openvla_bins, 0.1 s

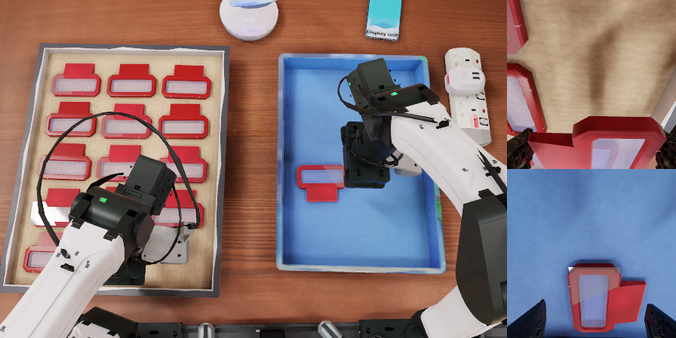R 174 -2 866, -12 31 94, 1 95 -31, 61. L -214 131 796, -28 28 92, 1 96 -29, 70. Camera 888, -1 -30 -95

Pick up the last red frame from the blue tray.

128 128 128 128 128 128 168 128 128 129 128 128 128 153
